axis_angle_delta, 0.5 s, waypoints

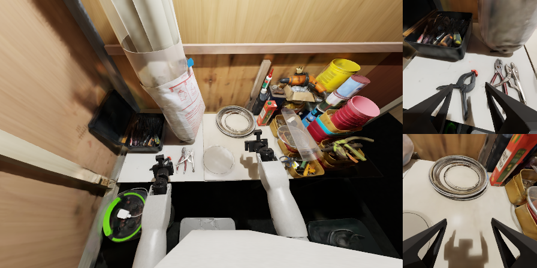R 595 -282 147, 78 -7 -63, 3 -99 14, 89. L 455 288 118, 79 20 -58, 21 -98 -5, 64. Base. Head 0 56. Camera 160 59 872, 56 0 -83, 0 -100 0

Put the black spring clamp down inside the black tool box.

right position: 0.0 0.0 0.0; rotation: -0.45 0.88 -0.14 0.1
left position: -6.1 -0.5 -2.4; rotation: -0.46 -0.10 0.88 5.0; gripper: 5.5
head: 0.0 -0.1
